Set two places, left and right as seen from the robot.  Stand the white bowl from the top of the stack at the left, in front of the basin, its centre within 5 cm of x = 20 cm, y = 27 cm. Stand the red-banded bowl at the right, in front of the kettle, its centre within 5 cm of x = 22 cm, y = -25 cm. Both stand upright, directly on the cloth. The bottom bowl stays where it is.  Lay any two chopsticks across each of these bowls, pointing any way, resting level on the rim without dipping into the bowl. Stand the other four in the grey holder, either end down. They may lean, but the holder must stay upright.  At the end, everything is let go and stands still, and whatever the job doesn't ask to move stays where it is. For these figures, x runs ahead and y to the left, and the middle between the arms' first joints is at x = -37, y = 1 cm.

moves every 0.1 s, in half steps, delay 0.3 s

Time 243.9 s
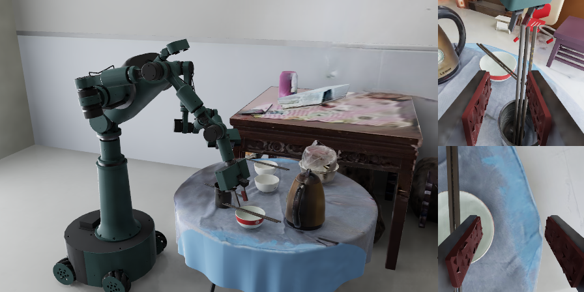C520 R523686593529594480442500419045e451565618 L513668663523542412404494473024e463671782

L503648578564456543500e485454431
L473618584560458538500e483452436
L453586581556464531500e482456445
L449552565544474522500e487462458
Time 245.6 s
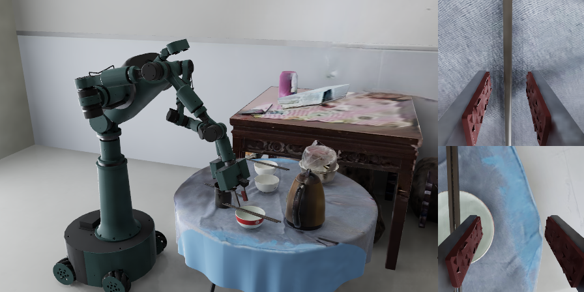C520 R523686593529594480442500419045e451565618 L512719691516598487440500420024e458655759

L500508500
L500508500502500499500e512502504
L500506500e512502504
L503504501
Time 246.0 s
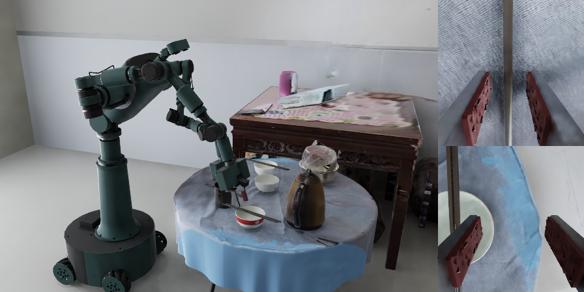C520 R523686593529594480442500419045e451565618 L512720691516598488440500420024e458656760

hold
hold
hold
hold
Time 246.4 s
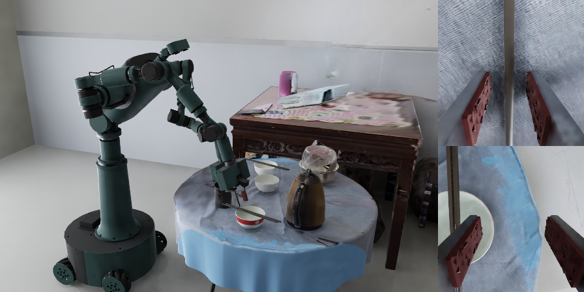C520 R523686593529594480442500419045e451565618 L512722691516598489440501420024e459656760

L500500500501500502476
L500500500500500500476
L500500500500500500491
L498502501501500502495
L502500499500500500495
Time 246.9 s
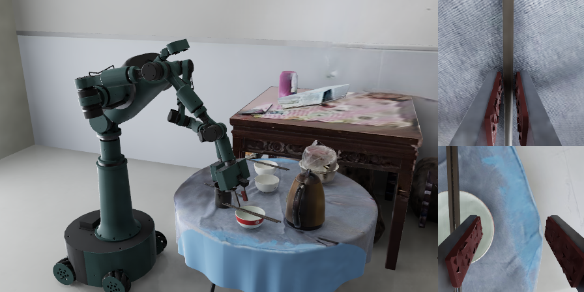C520 R523686593529594480442500419045e451565618 L512722691516598489440501420007e460656760

L500500500500500500495
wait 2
L501476496496502495495
L501452491493502492495
L500438483484504485495
L502428476477506477495
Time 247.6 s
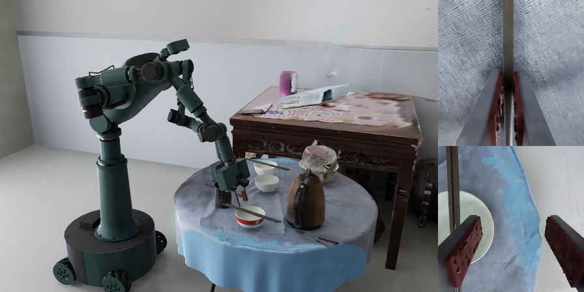C520 R523686593529594480442500419045e451565618 L512721691517598488439501420006e459656761

L496432476476504475495
L496434476476504475495
L499432475474506475495
L499434475473506474495
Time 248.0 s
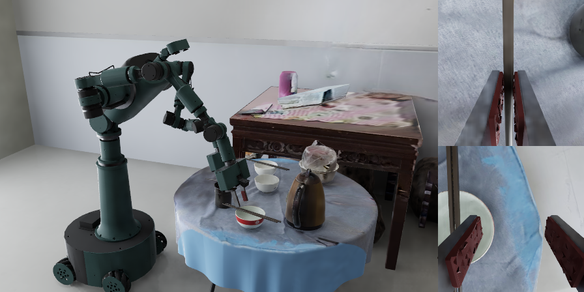C520 R523686593529594480442500419045e451565618 L513706686530592474437499423006e452661764

L499436473475506473495
L500438470476506475495
L500440466476506475495
L500444464476506475495e474510516
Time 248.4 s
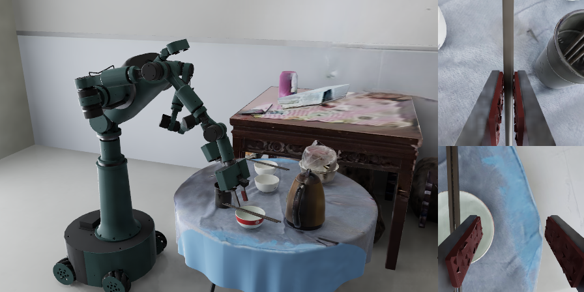C520 R523686593529594480442500419045e451565618 L513691680546577455433497426006e447667770

L501446461475506473495e468508512
L500448460473504474495
L499450458476504475495
L499452456476506475495
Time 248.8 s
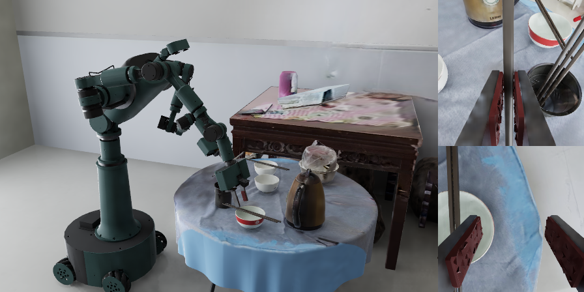C520 R523686593529594480442500419045e451565618 L513679674555560442429497429006e444670774

L501450455475506473495e480498499
L501452455475506473495e473494491
L499456458477504477495
L501458461481504477495
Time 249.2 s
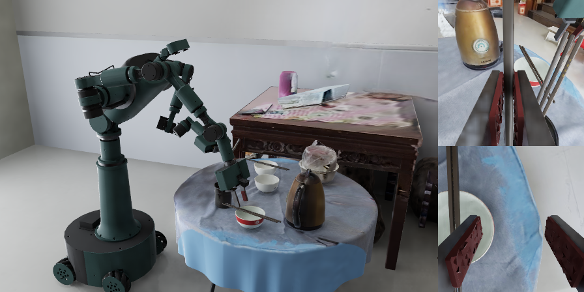C520 R523686593529594480442500419045e451565618 L513667664562535430426496432005e442671777

L501476478491504486495
L501494496
Le489498498
Le489498498
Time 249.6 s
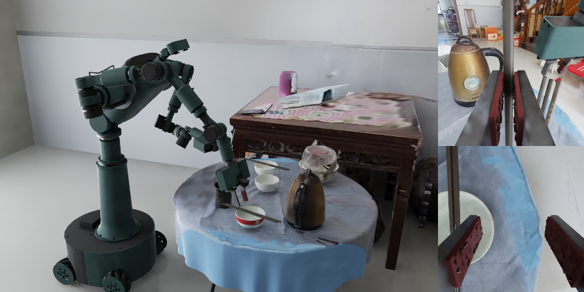C520 R523686593529594480442500419045e451565618 L513657655564510424424499436005e439670775

hold
hold
hold
L500512500
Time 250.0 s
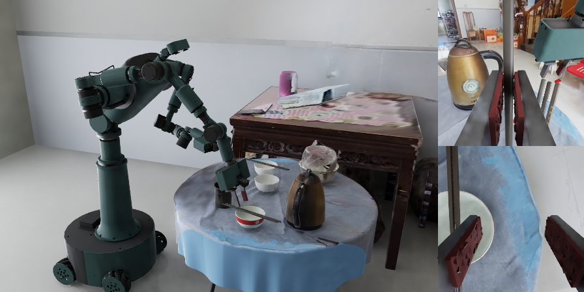C520 R523686593529594480442500419045e451565618 L513657654563508423423500436006e439670774

L500524500
L500526500
L501520502
L501520502
L500526500
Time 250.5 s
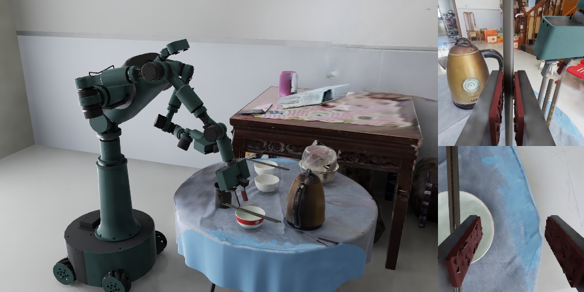C520 R523686593529594480442500419045e451565618 L513659654564508423423499436005e439670775

L500528500
L500524500499498498495
L500524500
L500524500
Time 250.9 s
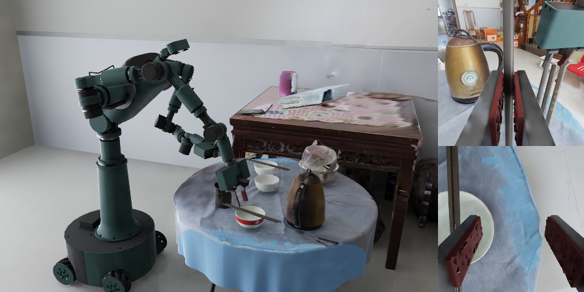C520 R523686593529594480442500419045e451565618 L513665654564508423423499436005e439671776

L500524500
L500524500
L500522500
L500518500
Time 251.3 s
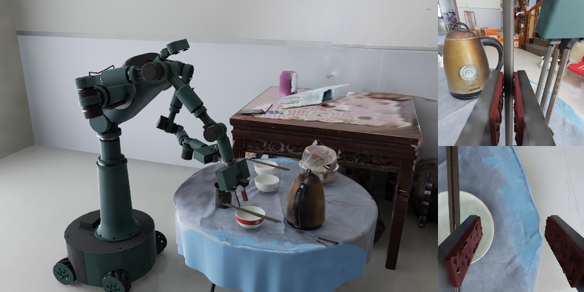C520 R523686593529594480442500419045e451565618 L513670654564507424423499436006e442672778

L500516500
L500516500
L500514500
L500512500
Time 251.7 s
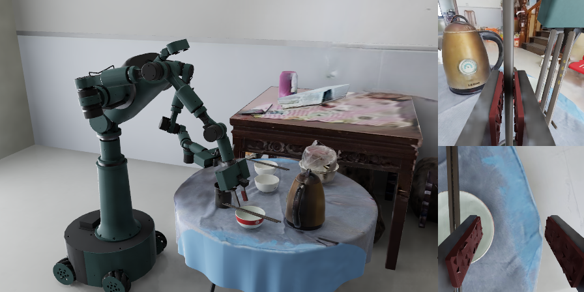C520 R523686593529594480442500419045e451565618 L513675654564507424424499436006e445672779

L500510500
L500508500
L500508500
L500508500
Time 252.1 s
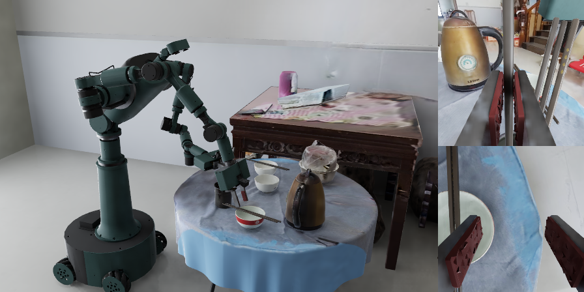C520 R523686593529594480442500419045e451565618 L513678654564507424424499436006e447673780

L499508498
L499508498
L500506500
L500506500
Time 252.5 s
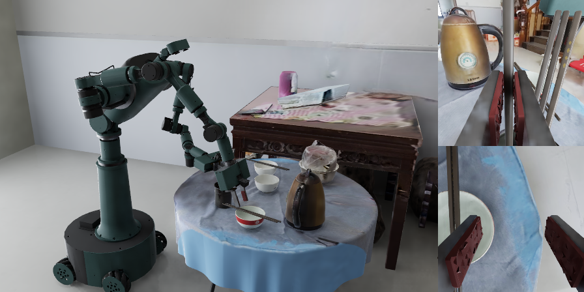C520 R523686593529594480442500419045e451565618 L513680654564507424424499436006e449673780

L498508501
L498506501
L500508500
L499508498
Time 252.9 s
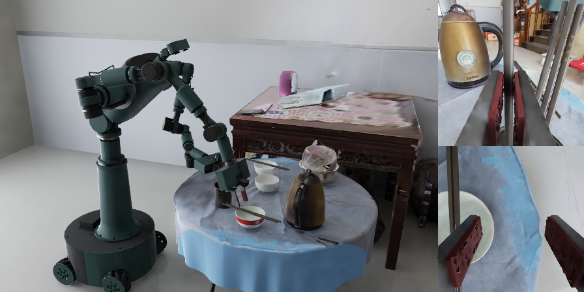C520 R523686593529594480442500419045e451565618 L513681654564507424424499436006e450673780

L499506498
L500506500
L500504500
hold
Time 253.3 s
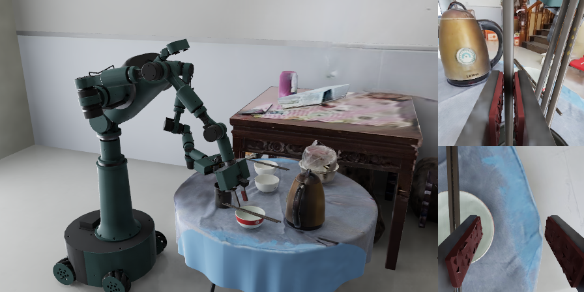C520 R523686593529594480442500419045e451565618 L513683654564507424424499436006e451673780

hold
hold
hold
L500502500500500500540
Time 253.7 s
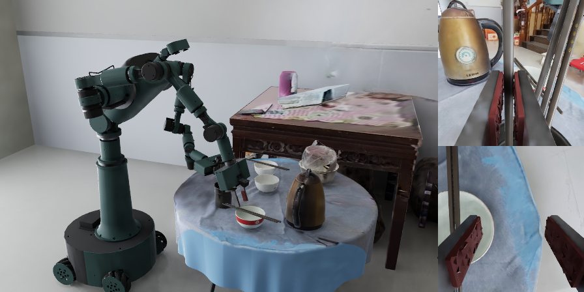C520 R523686593529594480442500419045e451565618 L513684654564507424424499436006e451673780

L500500500500500500540
L500500500500500500526
L500500500500500500508
hold
hold
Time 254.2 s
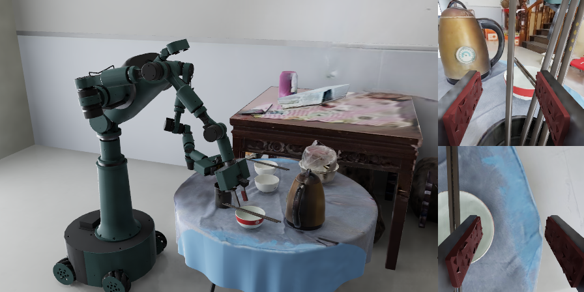C520 R523686593529594480442500419045e451565618 L513684654564507424424500436040e451673780

hold
L490488512
L479476525
L491456535
L509434542
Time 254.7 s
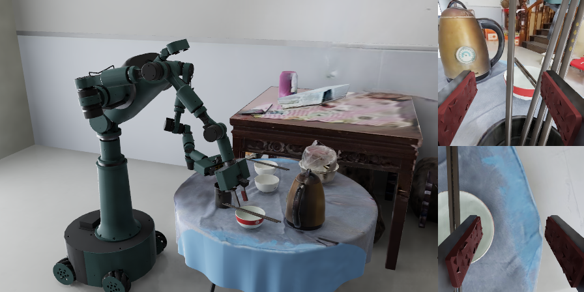C520 R523686593529594480442500419045e451565618 L513683655564507424424500435044e450673781

L521426539
L528424535
L533424533
L532424531
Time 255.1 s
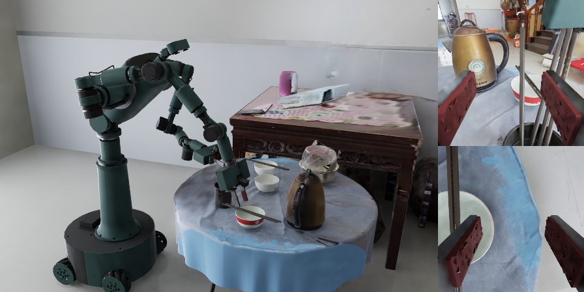C520 R523686593529594480442500419045e451565618 L513671662564507424423502436044e440675784

L529434526
L525446521
L512472510
L501494502e495500498
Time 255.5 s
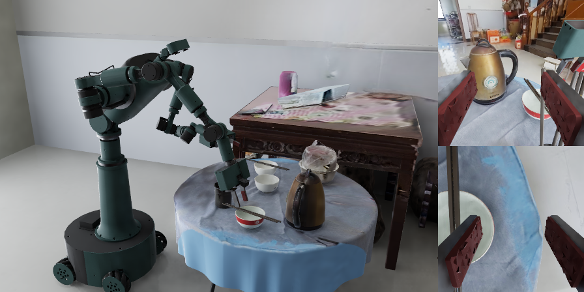C520 R523686593529594480442500419045e451565618 L520654669564507424424500435044e441675785

hold
hold
hold
hold
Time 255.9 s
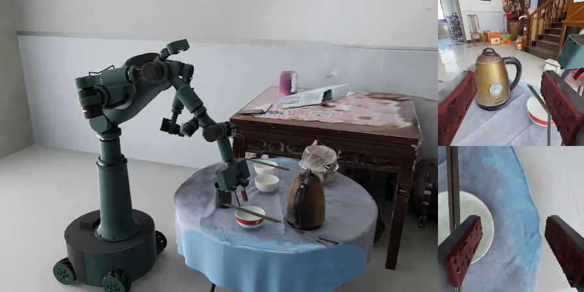C520 R523686593529594480442500419045e451565618 L522649671564507424424500435044e445675785

hold
hold
hold
hold
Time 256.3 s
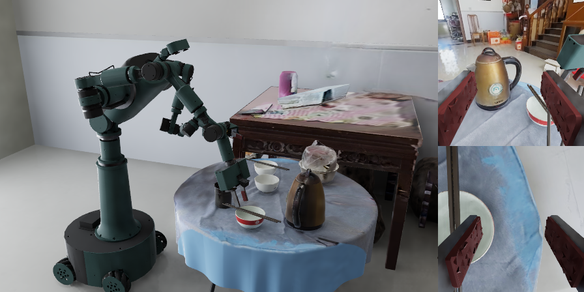C520 R523686593529594480442500419045e451565618 L522649671564507424424500435044e445675785

hold
hold
hold
hold
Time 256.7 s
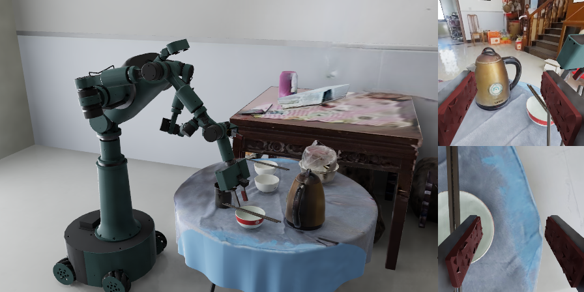C520 R523686593529594480442500419045e451565618 L522649671564507424424500435044e445675785

hold
hold
hold
hold
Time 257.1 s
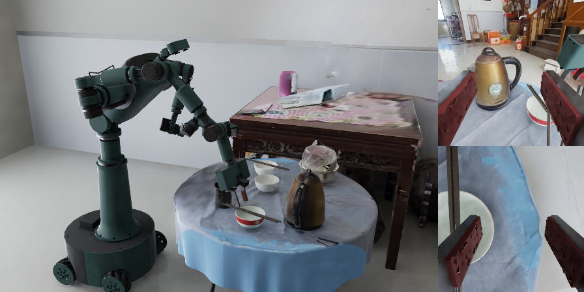C520 R523686593529594480442500419045e451565618 L522649671564507424424500435044e445675785

done
